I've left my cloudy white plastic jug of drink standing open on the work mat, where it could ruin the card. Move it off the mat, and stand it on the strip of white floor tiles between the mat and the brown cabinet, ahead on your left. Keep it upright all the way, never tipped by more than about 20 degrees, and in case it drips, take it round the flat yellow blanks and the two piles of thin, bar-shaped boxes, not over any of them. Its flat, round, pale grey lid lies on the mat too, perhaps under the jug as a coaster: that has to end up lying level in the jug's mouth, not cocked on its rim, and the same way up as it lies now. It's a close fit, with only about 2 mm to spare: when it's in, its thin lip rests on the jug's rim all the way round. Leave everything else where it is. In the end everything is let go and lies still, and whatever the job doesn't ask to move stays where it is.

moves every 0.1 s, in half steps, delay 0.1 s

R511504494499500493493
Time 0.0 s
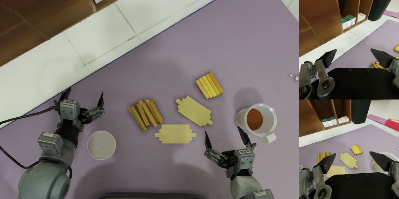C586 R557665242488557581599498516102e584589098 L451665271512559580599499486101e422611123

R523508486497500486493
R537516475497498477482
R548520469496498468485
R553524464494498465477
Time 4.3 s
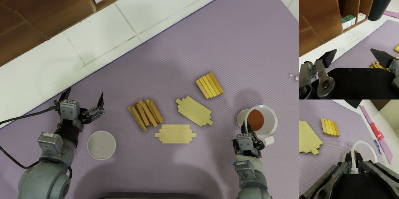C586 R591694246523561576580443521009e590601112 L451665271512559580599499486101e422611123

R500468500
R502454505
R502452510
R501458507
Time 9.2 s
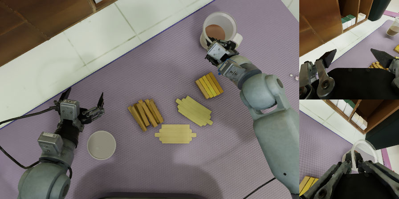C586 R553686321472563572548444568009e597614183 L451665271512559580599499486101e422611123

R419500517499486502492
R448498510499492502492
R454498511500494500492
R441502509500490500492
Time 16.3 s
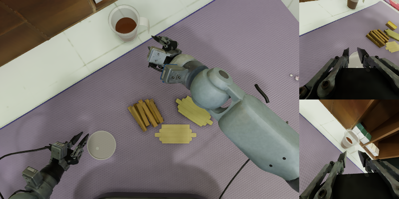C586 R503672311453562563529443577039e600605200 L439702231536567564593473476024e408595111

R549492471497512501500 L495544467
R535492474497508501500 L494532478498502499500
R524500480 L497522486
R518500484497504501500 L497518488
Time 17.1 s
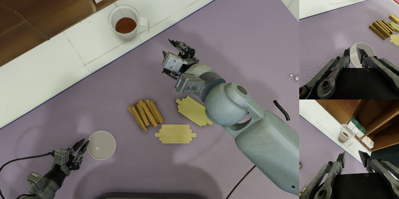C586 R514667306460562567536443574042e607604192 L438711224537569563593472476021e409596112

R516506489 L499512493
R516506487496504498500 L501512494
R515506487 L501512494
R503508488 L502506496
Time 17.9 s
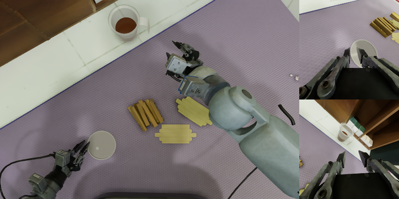C586 R517666305461563568538444573042e609603191 L437714222537569563593472476021e410597112

R501510494
R502506496
R501504498
hold
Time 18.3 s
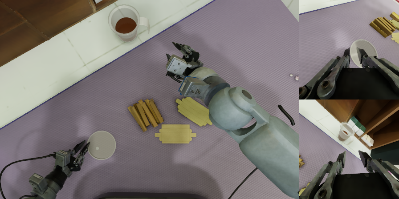C586 R518667305462563567538444574042e609603191 L437714222537569563593472476021e410597112

hold
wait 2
L500506500
L500514500
L501518498
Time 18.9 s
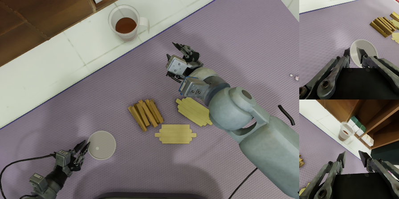C586 R518667304462563567538444574042e609603191 L438715222537568563593472476021e410598113

L499520497501498498500
L499522497
L499524497
L500516500
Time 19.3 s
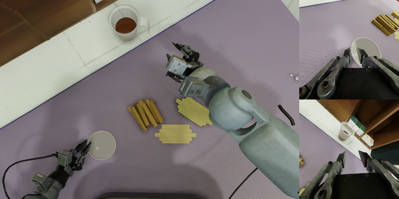C586 R518667304462563567538444574042e609603191 L438719222537568563593471476021e411600114

L500508500
L498504499500500500479
L499504497498500499479
L499502497498500499489
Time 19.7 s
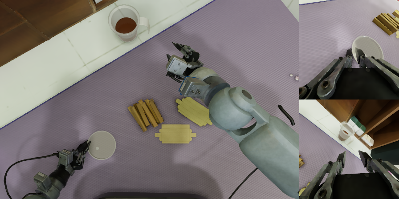C586 R518667304462563567538444574042e609603191 L438720222538568563593471476006e412601115

L498502499500500500495
L498502499499500502495
L498500499499500502495
L498490499
L498480499
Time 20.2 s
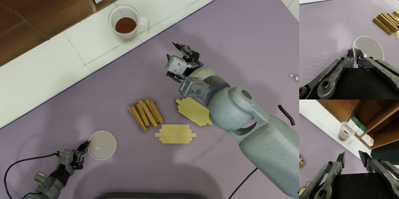C586 R518667304462563567538444574042e609603191 L438720222537568563593471476006e411600114

L497458501
L498442504
L499460502
L501482503
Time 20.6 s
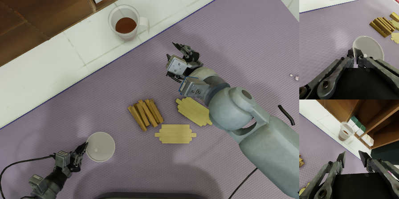C586 R518667304462563567538444574042e609603191 L438712222537568563593471476006e410596112

hold
hold
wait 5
L503488519
L507476538501498498495
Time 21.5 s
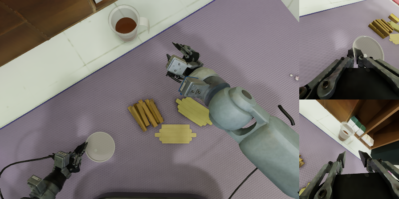C586 R518667304462563567538444574042e609603191 L438711222537569562593471477006e410596112

L514452574503494497495
L519440593503492497495
L521440592505494498495
L519450578504496500495
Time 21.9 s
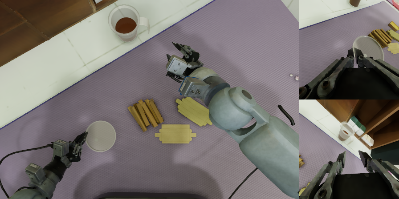C586 R518667304462563567538444574042e609603191 L440702237535568565593470481006e410598114

L515458570504496500495
L512470547
L512474547503496499495
L513474556500494500495
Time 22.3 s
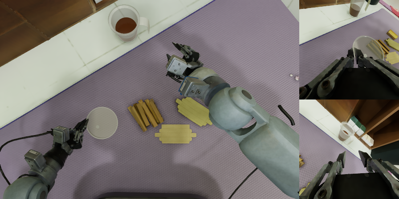C586 R518667304462563567538444574042e609603191 L442697246533568566594471483006e411602118

L520460574504494500495
L516474548
L517478547503498499495
L514480558500494500495
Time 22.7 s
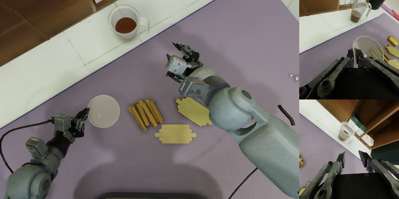C586 R518667304462563567538444574042e609603191 L444692257530567567595471486006e414607123

L519468576504494502495
L516478548
L516482548502496501495
L516484559499494502495e504522545
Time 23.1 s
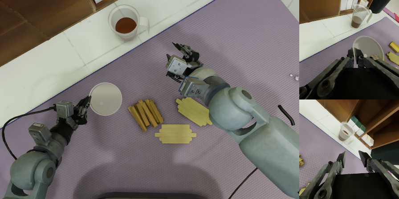C586 R518667304462563567538444574042e609603191 L446688268526568569596473490006e416612130

L522474575504494502495e503526558
L512486547
L516490544500496500495
L514490558499494502495
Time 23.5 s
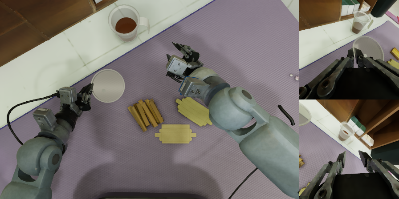C586 R518667304462563567538444574042e609603191 L449685279523568570596474494006e418616139

L521478577502494501495e508522567
L512488547e488508547
L512492547501498503495
L513494560500494504495
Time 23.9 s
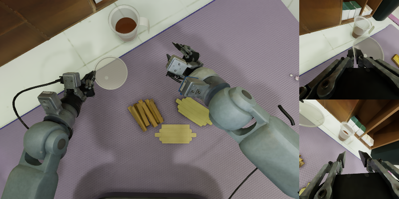C586 R518667304462563567538444574042e609603191 L451683290519568571597475497006e420619149

L521486577501494503495
L514492548e489502550
L510496548502496501495e481496553
L509500560500496504495
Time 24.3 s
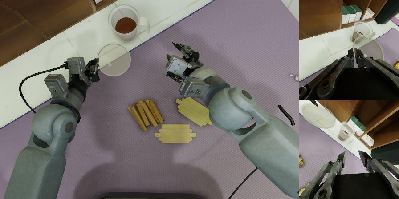C586 R518667304462563567538444574042e609603191 L453681301515568572597477501006e422621160

L522494575501496503495
L514496548
L511502546500498500495e490492552
L510508561499496502495e491490570
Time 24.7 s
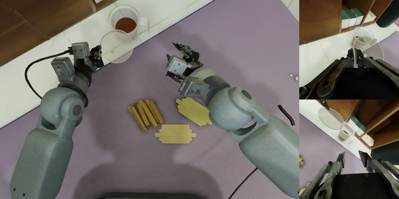C586 R518667304462563567538444574042e609603191 L456681312513568572597477504006e424621171

L512502577
L512502547
L509506545499496502495
L509510554e506486561
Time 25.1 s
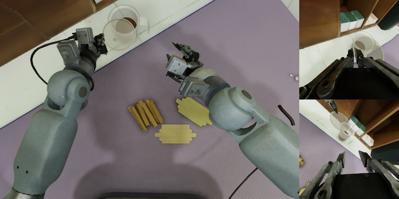C586 R518667304462563567538444574042e609603191 L457682323510568572598479506006e424620183

L517504557e500482565
L503506547501498503495
L504506530
L508504523
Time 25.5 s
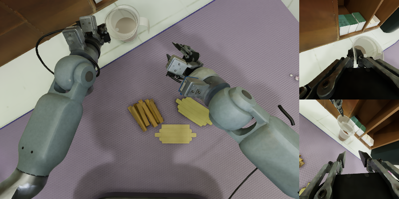C586 R518667304462563567538444574042e609603191 L460683332509568573597479508006e426618192

L505502524e493486532
L505500524501498503495e490484533
L502500520
L505502518
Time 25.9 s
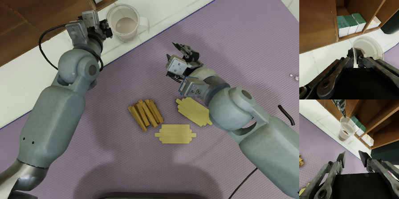C586 R518667304462563567538444574042e609603191 L460683336507568573598480509006e426616197

L505502518
L505500518
L504500515e495488522
L504498511e491490516
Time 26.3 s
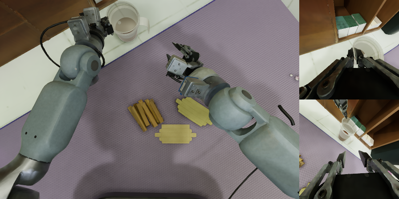C586 R518667304462563567538444574042e609603191 L461684339508568573597479509006e427615199

L498498506
hold
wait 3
L497504501
L496510498
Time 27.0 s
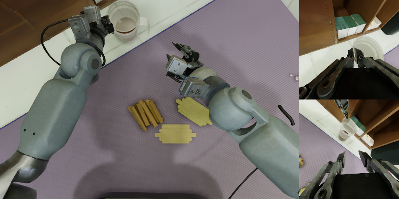C586 R517667304462563567538444574042e609603191 L461684340507568573598480509006e426614201

L494514498
L493514495
L495514496
L499514497e492494508
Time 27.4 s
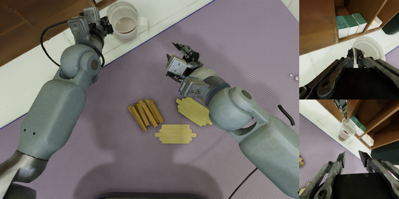C586 R517667304462563567538444574042e609603191 L460686339507567573598480509006e425614201

L502514496e492494508
L500508500
L504504502
L508504501499500497495
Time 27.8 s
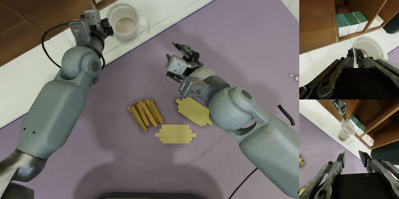C586 R517667304462563567538444574042e609603191 L459688339507568573598480509006e425613202

L513504501501500494495
L508504501501500492495
L503506499500500491495
L501510498500500491495
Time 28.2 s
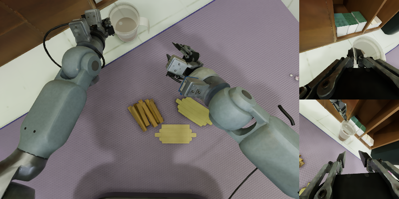C586 R517667304462563567538444574042e609603191 L461688340511567573596475509006e425613202

L499512497501500492495
L495512496501500494495
L493510495e490496502
L494506498e492496503
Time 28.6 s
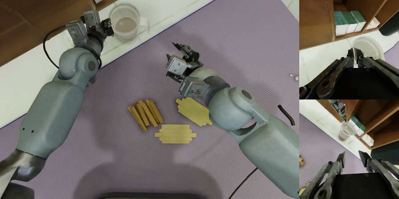C586 R517667304462563567538444574042e609603191 L461690339514566574595470509006e425613201

hold
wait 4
L500502496
L501502494497500501495
L501502494
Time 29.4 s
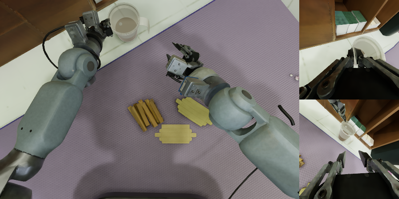C586 R517667304462563567538444574042e609603191 L461690339513566573595471509006e424613202

L502504496499500502495
L502504496
L503502497
L502502496
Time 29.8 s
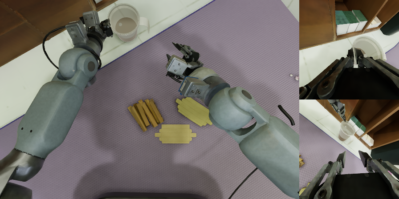C586 R517667304462563567538444574042e609603191 L461690339513567573596472509006e424613202

L502502496
L503502497
L503502497
L502502496
L502502496
L500500500
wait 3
L500500500500500500514
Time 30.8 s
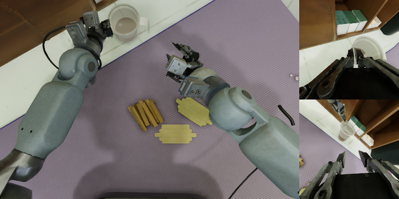C586 R517667304462563567538444574042e609603191 L461690339513567573596472509006e424613201

L500500500500500500512
L500500500500500500510
hold
L499496502
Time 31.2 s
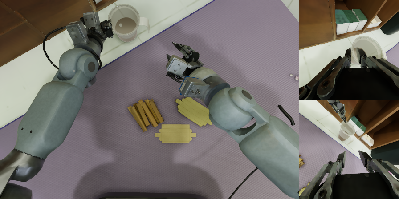C586 R517667304462563567538444574042e609603191 L461690338513567573596472509017e423613201

L499496502
hold
L499484497
L497472492
L496454479502500501518
L495442465502500501518
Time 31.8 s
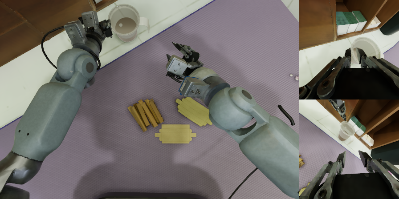C586 R517667304462563567538444574042e609603191 L460685336512567573596473509022e421613198

L498442460501500498532
L500446461501502498524
L499460471503502499530
L500472480502500501519
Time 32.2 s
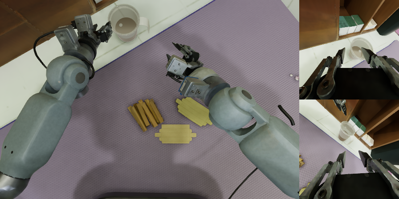C586 R517667304462563567538444574042e609603191 L459676329513567573596472509059e415613191

L500486489500500500511
L502494496e488494502
Le490494502
hold
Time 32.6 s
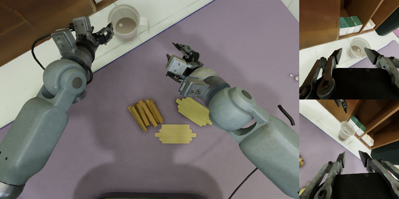C586 R517667304462563567538444574042e609603191 L459675327513567573596472509069e413613189

L500494504
L500494504
L501496503
hold
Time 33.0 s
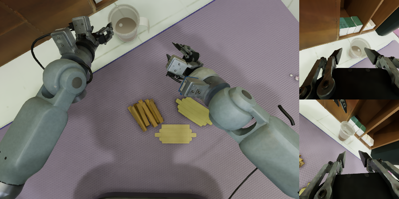C586 R517667304462563567538444574042e609603191 L459674327513567573596472509069e413613190

hold
hold
hold
hold
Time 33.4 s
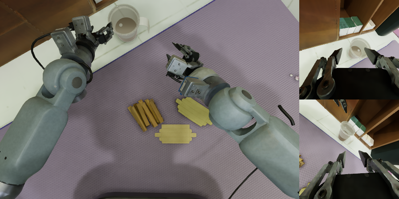C586 R517667304462563567538444574042e609603191 L459674327513567573596472509069e413613190

hold
hold
hold
hold
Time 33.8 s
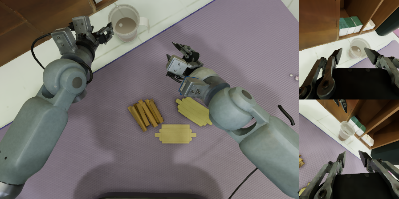C586 R517667304462563567538444574042e609603191 L459674327513567573596472509069e413613190

hold
hold
hold
hold
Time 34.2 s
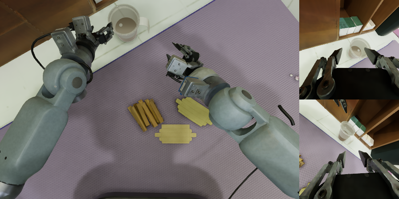C586 R517667304462563567538444574042e609603191 L459674327513567573596472509069e413613190

done
